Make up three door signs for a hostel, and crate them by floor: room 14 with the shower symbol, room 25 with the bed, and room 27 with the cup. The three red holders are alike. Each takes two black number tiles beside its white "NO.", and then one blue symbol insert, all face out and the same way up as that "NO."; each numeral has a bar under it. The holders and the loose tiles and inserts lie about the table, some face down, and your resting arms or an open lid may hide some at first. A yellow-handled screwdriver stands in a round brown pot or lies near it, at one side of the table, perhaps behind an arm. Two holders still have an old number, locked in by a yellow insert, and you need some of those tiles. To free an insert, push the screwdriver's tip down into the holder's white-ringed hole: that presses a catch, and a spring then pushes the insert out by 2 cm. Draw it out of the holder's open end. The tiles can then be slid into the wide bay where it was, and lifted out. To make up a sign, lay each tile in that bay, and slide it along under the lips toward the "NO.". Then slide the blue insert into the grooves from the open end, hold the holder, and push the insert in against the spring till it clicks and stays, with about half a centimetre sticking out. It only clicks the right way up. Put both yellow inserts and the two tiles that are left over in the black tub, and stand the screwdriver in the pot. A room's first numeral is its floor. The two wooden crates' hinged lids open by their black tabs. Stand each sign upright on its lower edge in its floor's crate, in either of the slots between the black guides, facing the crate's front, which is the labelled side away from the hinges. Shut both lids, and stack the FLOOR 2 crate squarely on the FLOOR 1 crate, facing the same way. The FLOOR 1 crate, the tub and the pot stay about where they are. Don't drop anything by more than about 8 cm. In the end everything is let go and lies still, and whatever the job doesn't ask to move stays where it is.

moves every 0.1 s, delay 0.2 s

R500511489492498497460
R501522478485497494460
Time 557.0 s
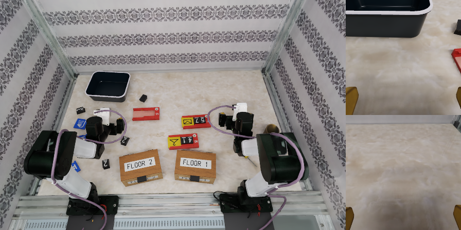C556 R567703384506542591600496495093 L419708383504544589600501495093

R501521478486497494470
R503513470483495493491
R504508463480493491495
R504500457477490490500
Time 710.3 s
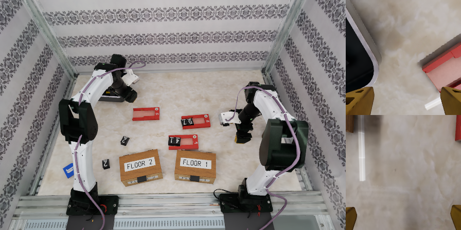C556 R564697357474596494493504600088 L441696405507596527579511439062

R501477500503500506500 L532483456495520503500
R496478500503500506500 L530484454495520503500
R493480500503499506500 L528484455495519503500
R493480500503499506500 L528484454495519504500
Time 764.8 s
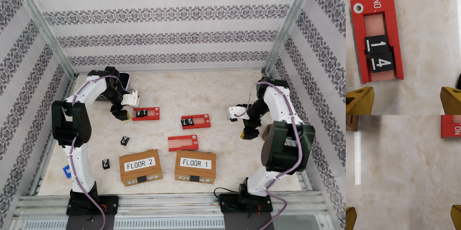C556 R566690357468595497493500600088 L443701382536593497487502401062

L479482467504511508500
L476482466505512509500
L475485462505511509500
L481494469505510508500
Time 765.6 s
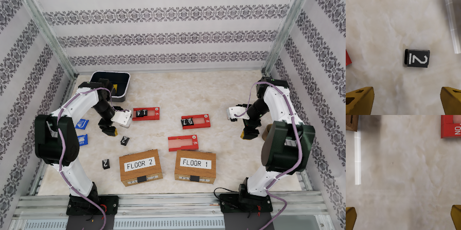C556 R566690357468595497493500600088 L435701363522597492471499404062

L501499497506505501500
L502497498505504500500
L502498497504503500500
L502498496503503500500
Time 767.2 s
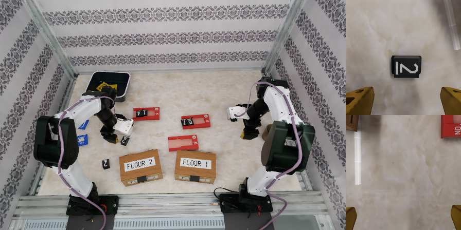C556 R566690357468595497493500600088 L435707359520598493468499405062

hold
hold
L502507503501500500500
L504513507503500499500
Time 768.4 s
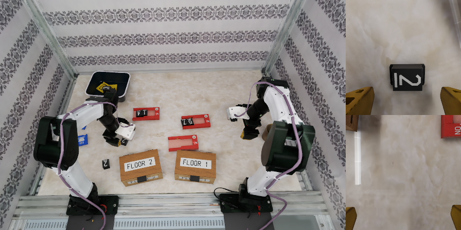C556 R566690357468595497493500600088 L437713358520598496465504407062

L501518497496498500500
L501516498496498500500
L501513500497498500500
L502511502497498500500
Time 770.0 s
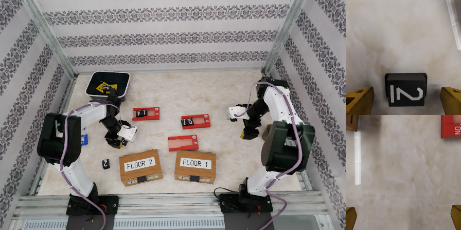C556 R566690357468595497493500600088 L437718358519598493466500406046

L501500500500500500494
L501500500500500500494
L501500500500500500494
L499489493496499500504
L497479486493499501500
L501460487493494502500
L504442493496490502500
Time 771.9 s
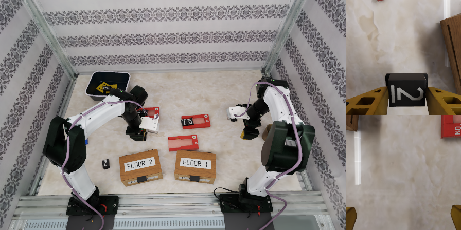C556 R566690357468595497493500600088 L464700355518598494490496401033

L528491504503491501500
L529491505503489501500
L538490505503489501500
L529491503503492501500
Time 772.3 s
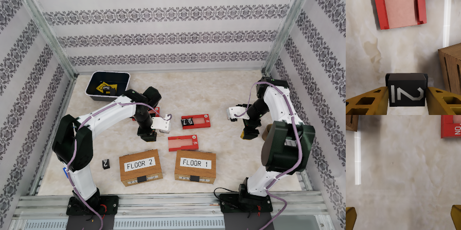C556 R566690357468595497493500600088 L475699354518598496497496400033

L528492504503492500500
L528492507504491500500
L538492510505491498500
L534492507505493498500
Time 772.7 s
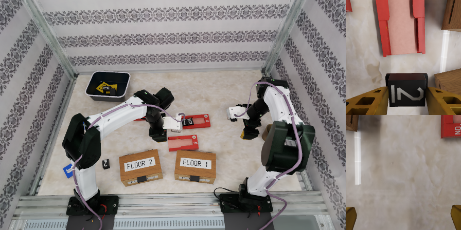C556 R566690357468595497493500600088 L487698353519598497502497400033

L527502506504495498500
L519509509505495498500
L516514511505496498500
L516514511506497498500
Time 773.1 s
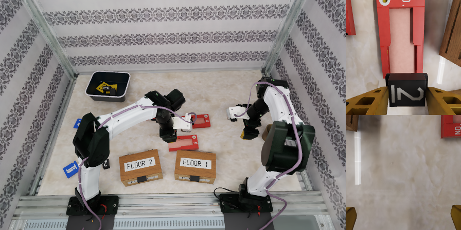C556 R566690357468595497493500600088 L496700352520598497506496400033

L513513509505498499500
L507513507504499500500
L502513506503499501500
L498512506503500501500
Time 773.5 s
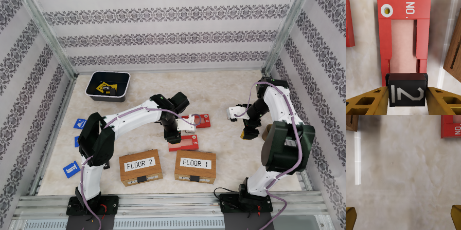C556 R566690357468595497493500600088 L500703353522598499507497400033

L498511505503500502500
L498511505503500502500
L498511505503500502500
L498509505503500501500
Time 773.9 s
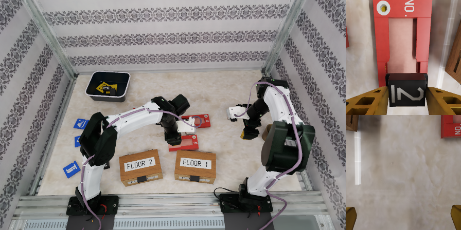C556 R566690357468595497493500600088 L499706352521598498507497400033

L498507505503501501500
L499505506503500501500
L500503506504500501500
L500503506504500501500
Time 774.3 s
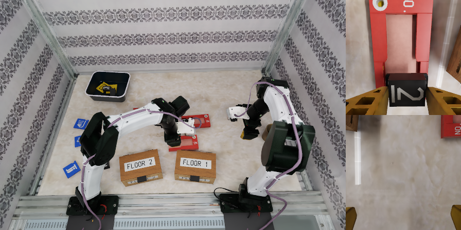C556 R566690357468595497493500600088 L499708352520598498507496400033

L500503506504500501500
L499502505
L500502503
L500501502
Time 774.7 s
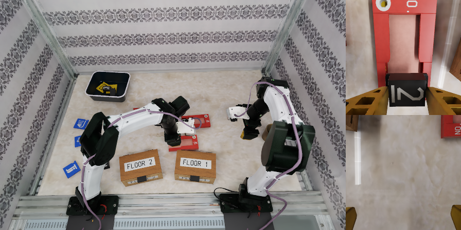C556 R566690357468595497493500600088 L499708353520598500508499400033

hold
hold
hold
hold
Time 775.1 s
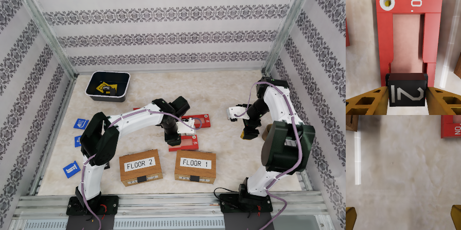C556 R566690357468595497493500600088 L499709353519598501508500400033

L500503499
L500506499
L500509499
L500509499499501500500
L500509500
L501508500
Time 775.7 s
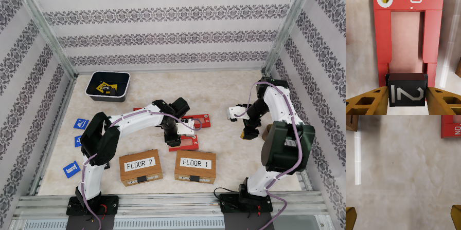C556 R566690357468595497493500600088 L498711353519598501508500400033

L501506500
L501503500
hold
hold
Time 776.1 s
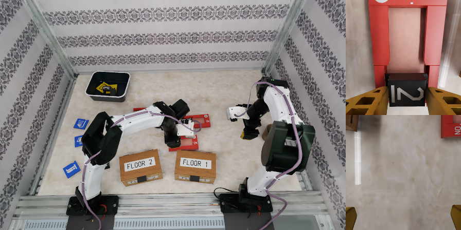C556 R566690357468595497493500600088 L498713353518598501508499400033

hold
L502502500
L503505501
L503505501
L502506500
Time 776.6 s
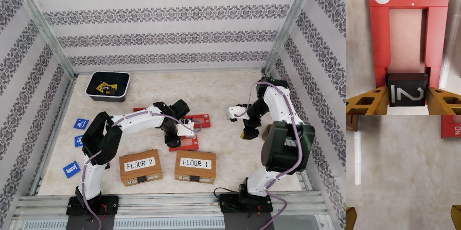C556 R566690357468595497493500600088 L498713353519598501508500400033

L502505499
L502504499
L501502499
hold
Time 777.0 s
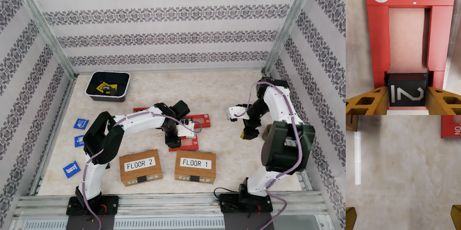C556 R566690357468595497493500600088 L499716353518598501508499400034

hold
hold
hold
hold
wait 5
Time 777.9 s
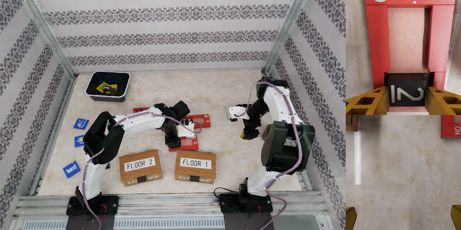C556 R566690357468595497493500600088 L499716353519598501507500400034

hold
L501500499500500500514
L501500499500500500513
L501500499500500500509
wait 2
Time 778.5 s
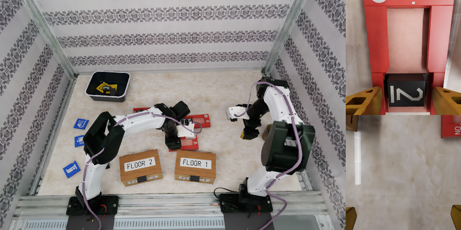C556 R566690357468595497493500600088 L499716353519598501507500400046

hold
L495491495498500502500
L490482491496500505500
R493501504499502499475 L487467493496501504500
R487501508499502498475 L486452497498501502500
R482502511499503497486 L487443501
R473502518499502496500 L477444503501502498500
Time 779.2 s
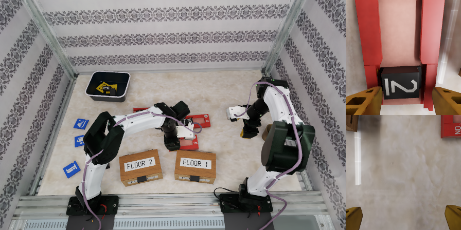C556 R565690357468595497493501600070 L497714351515599498506497400046

R469502525500501495500 L468446504502502497500
R465502530501501495500 L459451506503502496500
R476502524502502496500 L467463504502502497500
R476502523502502496500 L463473498
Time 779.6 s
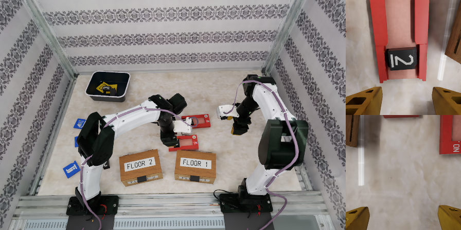C556 R554691361471595493491504599063 L492701353517598499504498400046

R473501524502500495500 L460479496
R464501528502498495500 L452479496500502500500
R471502523502499496500 L460478498
R473503521501500496500 L461478498502502499500
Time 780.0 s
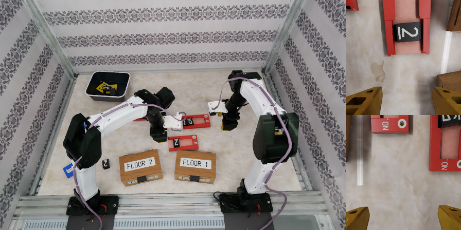C556 R544691366473596492488505599063 L481697354518598498503498400046

R471502522502500495500 L459481497501503499500
R463502525502498495500 L452483496500503499500
R471503517500498496500 L460484496
R474504517501499496500 L462484495
